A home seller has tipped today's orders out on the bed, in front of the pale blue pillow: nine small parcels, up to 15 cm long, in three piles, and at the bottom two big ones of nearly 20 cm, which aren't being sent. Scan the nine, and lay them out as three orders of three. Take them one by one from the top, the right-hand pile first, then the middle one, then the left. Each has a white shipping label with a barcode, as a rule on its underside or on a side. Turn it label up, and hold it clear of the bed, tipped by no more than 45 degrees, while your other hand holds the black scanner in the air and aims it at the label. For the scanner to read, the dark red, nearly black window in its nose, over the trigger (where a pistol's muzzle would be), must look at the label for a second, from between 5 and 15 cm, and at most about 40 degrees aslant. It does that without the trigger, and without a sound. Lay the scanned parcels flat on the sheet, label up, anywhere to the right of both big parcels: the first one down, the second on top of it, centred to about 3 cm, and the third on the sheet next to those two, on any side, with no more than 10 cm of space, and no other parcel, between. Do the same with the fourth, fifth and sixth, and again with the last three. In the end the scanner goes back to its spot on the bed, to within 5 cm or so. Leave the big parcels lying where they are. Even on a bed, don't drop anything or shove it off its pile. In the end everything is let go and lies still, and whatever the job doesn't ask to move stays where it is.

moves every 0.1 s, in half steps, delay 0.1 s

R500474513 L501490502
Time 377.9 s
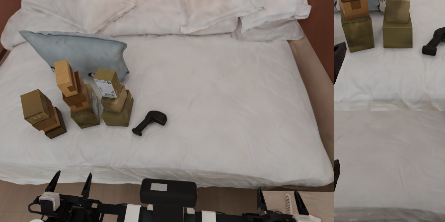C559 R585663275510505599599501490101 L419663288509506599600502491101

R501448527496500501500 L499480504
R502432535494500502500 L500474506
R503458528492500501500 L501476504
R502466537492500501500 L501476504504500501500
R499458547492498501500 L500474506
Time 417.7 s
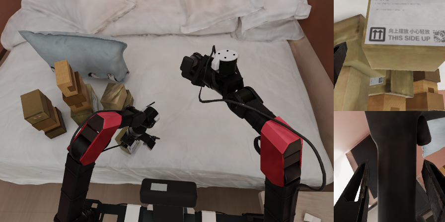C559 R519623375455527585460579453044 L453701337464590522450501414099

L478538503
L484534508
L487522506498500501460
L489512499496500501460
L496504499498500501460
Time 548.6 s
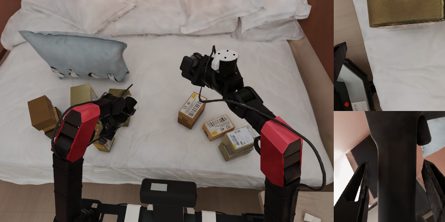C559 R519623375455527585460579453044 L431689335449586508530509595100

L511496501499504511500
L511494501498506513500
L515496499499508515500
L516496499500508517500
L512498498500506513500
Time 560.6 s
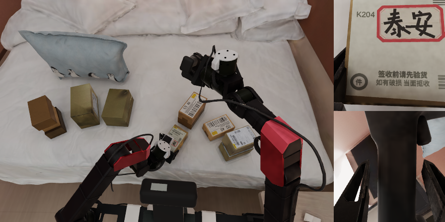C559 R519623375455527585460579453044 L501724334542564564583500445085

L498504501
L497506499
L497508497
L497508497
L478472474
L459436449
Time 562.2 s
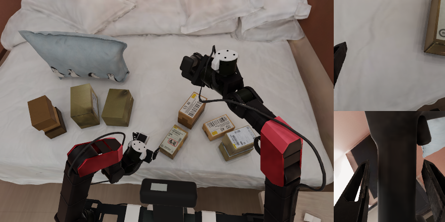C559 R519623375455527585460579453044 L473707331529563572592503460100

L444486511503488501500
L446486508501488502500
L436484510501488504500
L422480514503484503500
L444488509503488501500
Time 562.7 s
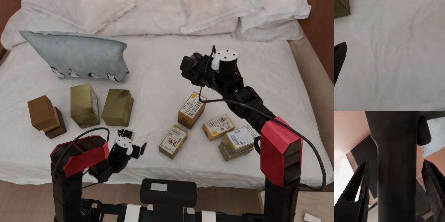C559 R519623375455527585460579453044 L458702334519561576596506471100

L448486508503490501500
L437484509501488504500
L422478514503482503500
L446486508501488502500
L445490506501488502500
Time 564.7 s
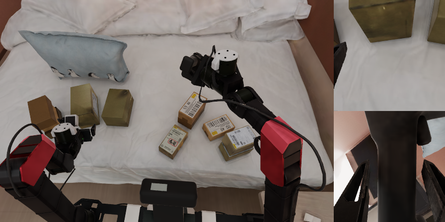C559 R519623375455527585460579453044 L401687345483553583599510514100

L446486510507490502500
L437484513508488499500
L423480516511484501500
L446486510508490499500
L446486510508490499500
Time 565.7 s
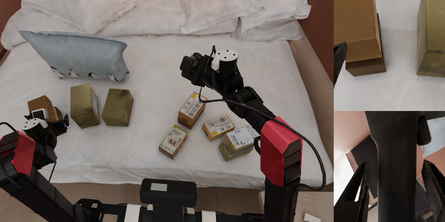C559 R519623375455527585460579453044 L373679351468542585594506533100

L425480515511486501500
L447484512509490501500
L456488509506492500500
L460490507506492498500
L458490508506492498500
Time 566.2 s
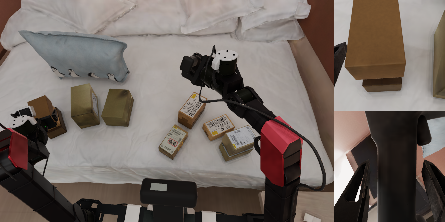C559 R519623375455527585460579453044 L360675354461536585591503541100

L468496507504494499500
L474496505
L480498503502496499500
L480496503
L484498503502498499500
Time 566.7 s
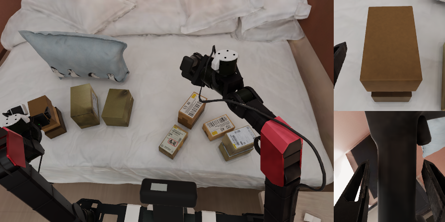C559 R519623375455527585460579453044 L354674355457533584589501545100

L482496504504496499500
L484498503
L488500502
L492500501
L496502501
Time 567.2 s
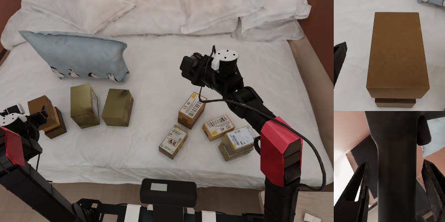C559 R519623375455527585460579453044 L351673356456532584589500547100

hold
hold
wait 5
L496528506501498502500
L492558513
L494568515
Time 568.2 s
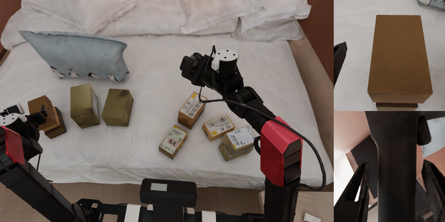C559 R519623375455527585460579453044 L350673356455530584588500547100

L494574513497498497500
L493566517
L496566518
L497566516
L497544516
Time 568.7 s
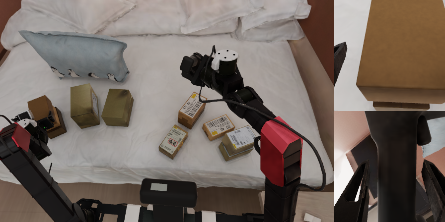C559 R519623375455527585460579453044 L347692360454532583587500548100

L496530514
L499514509503500501460
L502500506503498501460
L501496502501498502460
L503496501500500500460
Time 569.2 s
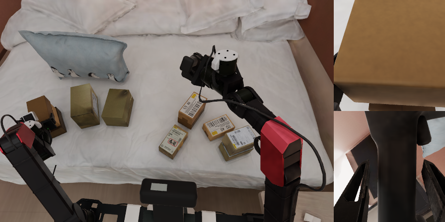C559 R519623375455527585460579453044 L346698361454532583587500549083

L503498501500500500460
L503498501500500500460
L505476496
L507454491497500497490
L521430463492494488490
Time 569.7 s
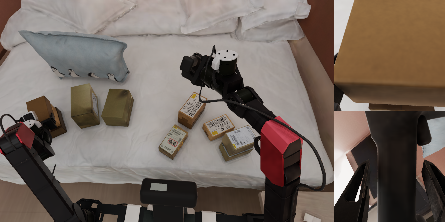C559 R519623375455527585460579453044 L346697361454534582587499549083

L533416438490488482490
L525434455495492491490
L510466486
hold
hold
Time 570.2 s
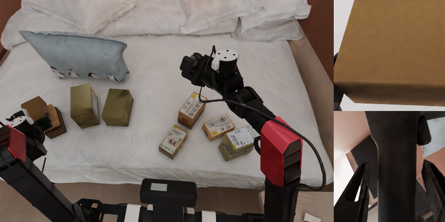C559 R519623375455527585460579453044 L351685353453543577584495554083

L500494500
L500492500
L500492500
L499494503
hold
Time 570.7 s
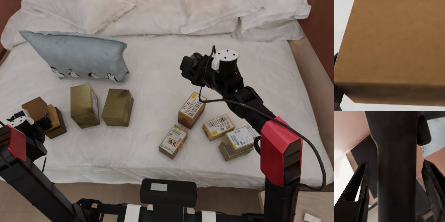C559 R519623375455527585460579453044 L351686353453543577584495554083

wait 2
L523498481495494493490
L548496462492490488490
L567494454488490485490
L543496470492494490490
L540498469492494490490
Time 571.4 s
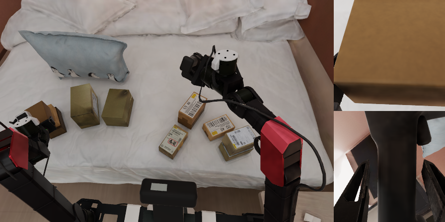C559 R519623375455527585460579453044 L359684347451550572580492559083

L550500460492490488490
L564498452489490487490
L545498472492496490490
L543498470492494490490
L550498460489488487490
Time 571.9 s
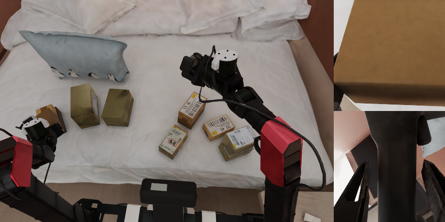C559 R519623375455527585460579453044 L370684338451559564574489566083

L563494455489490487490
L541496473493496492490
L541500473490494489490
L553504463486488484490
L553498471488492485490
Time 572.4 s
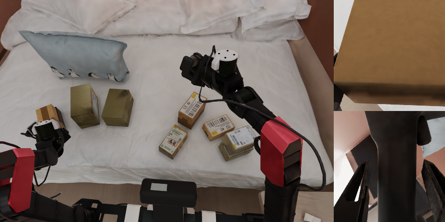C559 R519623375455527585460579453044 L381684329452569554566488574083

L553496482488492483490
L555502483484488478490
L556508496480490473490
L549510506481490470490
L542516517479488469490
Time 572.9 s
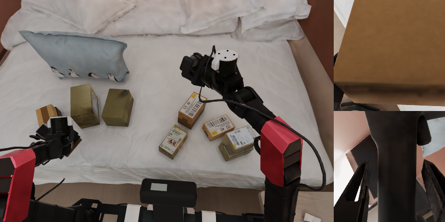C559 R519623375455527585460579453044 L394684324462583540555485583083

L536520519479488469490
L536520524479488469490
L535520522479488469490
L535520522479488469490
L535522522479488469490
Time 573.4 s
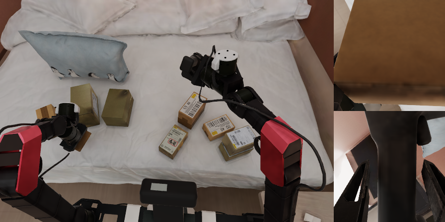C559 R519623375455527585460579453044 L404689329484596522541486590083

L534522520479488469490
L534522518477488470490
L534520518476486468490
L534520520478486467490
L532522519479486469490
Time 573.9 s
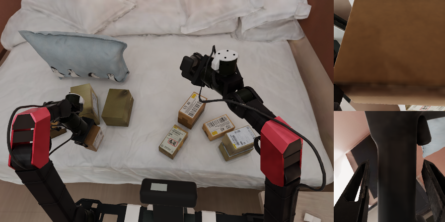C559 R519623375455527585460579453044 L415694334511599505528492596083

L531522517479488471490
L521526512482490479490
L515530507486492484490
L506536500490496491490
L501538496494498496490
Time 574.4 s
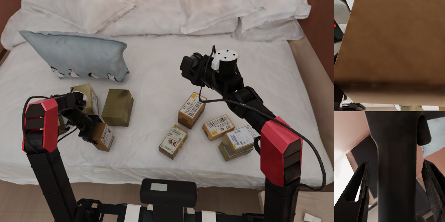C559 R519623375455527585460579453044 L421700338530595495520499598083

L501524496497498499519
L501512491496498499519
L500504494496498499516
L499502492
L499502492
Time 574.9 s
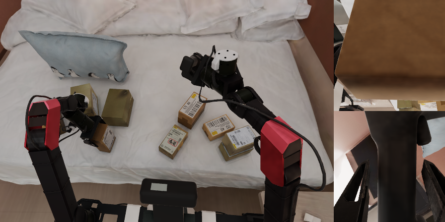C559 R519623375455527585460579453044 L421703339530595495519499598100

L500504494
L500504494
L504480494500500513500
L507460495503500528500
L516446499509504533500
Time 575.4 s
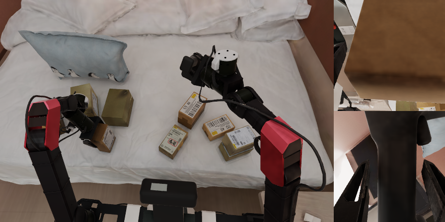C559 R519623375455527585460579453044 L420702337524597494517502599100

L520442502510506535500
L517452500507506533500
L519458500507510532500
L519468500507514532500
L521474499506516530500
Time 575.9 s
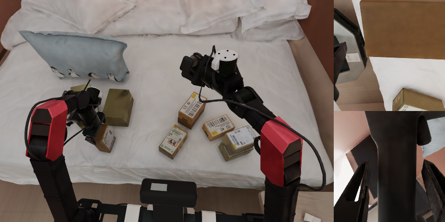C559 R519623375455527585460579453044 L423691337493600499521502598100

L523482498503516527500
L518486498502516523500
L517490500502514518500
L515494499500512519500
L515494499501512521500
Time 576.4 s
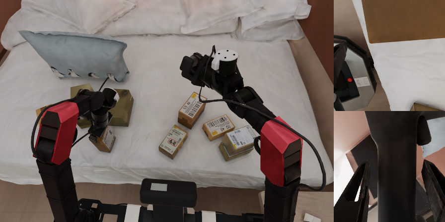C559 R519623375455527585460579453044 L426687336472596504532505595100

L516494499501514521500
L513496500499510511500
L506498500
hold
hold
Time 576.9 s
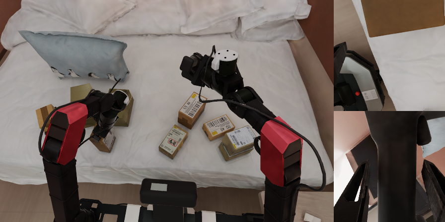C559 R519623375455527585460579453044 L429686336462592507538509592100

hold
L501500502482544504500
L500500500465588508500
L500500500458600508500
L500500500458602508500
L500502500458602508500
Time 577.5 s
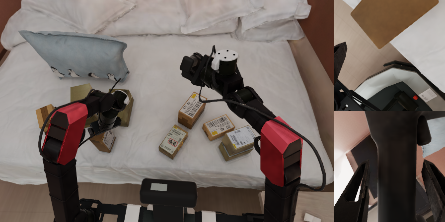C559 R519623375455527585460579453044 L429686336462592507582530548100

L500502500460600507500
L500500500458600508500
L500500500458600508500
L500500500458600508500
L500500500458602508500
